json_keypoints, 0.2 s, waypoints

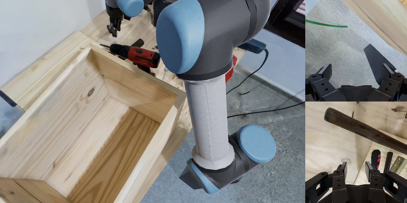R 705 -448 134, 12 5 -99, -34 94 0, 34. L 330 305 312, -2 1 -100, -67 -74 1, 85. Camera 163 1 799, 26 -35 -90, -80 -60 1
{"right": {"points": [690.5, -454.1, 253.3, 714.3, -473.7, 134.2, 696.2, -422.7, 134.5]}, "left": {"points": [332.6, 304.3, 431.5, 295.0, 266.4, 311.9, 365.7, 344.0, 311.2]}}

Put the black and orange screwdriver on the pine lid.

{"right": {"points": [689.6, -466.3, 263.9, 714.3, -486.2, 145.0, 696.1, -434.9, 145.1]}, "left": {"points": [332.6, 304.3, 431.5, 295.0, 266.4, 311.9, 365.7, 344.0, 311.1]}}
